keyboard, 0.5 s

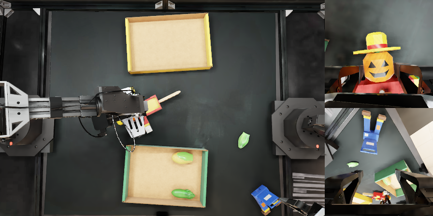R 306 673 -235, -29 94 20, -63 -3 -77, 67. L -103 813 36, -20 98 -7, -33 0 94, 43. Camera 847, 0 100 7, 100 0 0

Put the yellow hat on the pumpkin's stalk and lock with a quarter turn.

R> d31 f17 s20 k3 e7 l3 L> d1 f3 x13
